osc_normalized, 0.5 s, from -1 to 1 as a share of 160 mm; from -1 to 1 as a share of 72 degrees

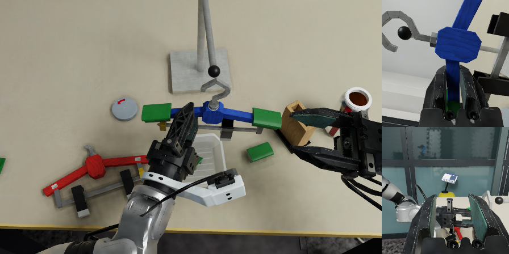R 263 -124 283, 8 96 27, 100 -9 2, 37. L 352 -1 174, 94 -34 7, -1 -24 -97, 14. Camera 68 -2 670, 46 0 -89, 0 -100 0

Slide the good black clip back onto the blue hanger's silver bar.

[0.000, 0.000, -0.002, 0.000, 0.000, 0.000, 0.07, 0.202, 0.008, 0.002, -0.004, -0.002, 0.002, 1.00]
